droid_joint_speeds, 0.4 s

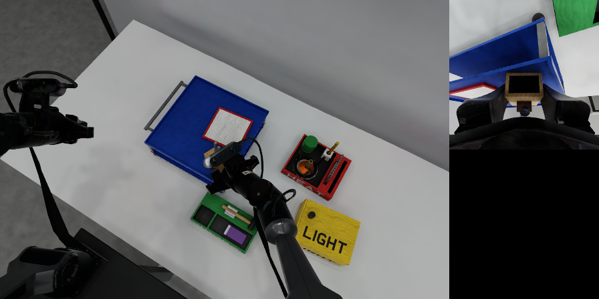R joints 37 136 -95 57 21 -71, 389 143 114, 29 64 -71, -91 41 0, 43. L joints 23 63 -53 -2 54 2, 250 410 301, 48 18 -86, -39 92 -3, 17. Camera 167 1 835, 34 20 -92, 52 -86 0

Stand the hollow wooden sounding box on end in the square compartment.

[0.01, -0.15, 0.04, -0.30, 0.04, 0.28, 1.00, 0.00, 0.00, 0.00, 0.00, 0.00, 0.00, 0.84]
